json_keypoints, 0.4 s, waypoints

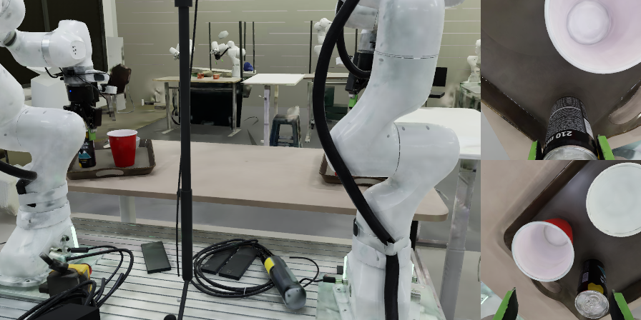R 486 -374 213, -12 11 -99, 70 -70 -16, 85. L 299 469 123, 0 0 -100, -26 -97 0, 53. Camera -883 -301 429, 94 21 -28, 22 -98 0
{"right": {"points": [500.2, -387.8, 331.0, 449.1, -338.0, 221.2, 522.3, -410.7, 204.1]}, "left": {"points": [298.9, 469.6, 242.7, 289.7, 433.8, 122.8, 308.4, 504.3, 122.5]}}

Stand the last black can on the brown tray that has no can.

{"right": {"points": [499.5, -387.3, 331.0, 449.0, -337.5, 220.8, 522.4, -411.3, 204.2]}, "left": {"points": [298.8, 470.2, 227.5, 294.7, 454.5, 107.5, 303.3, 486.4, 107.6]}}
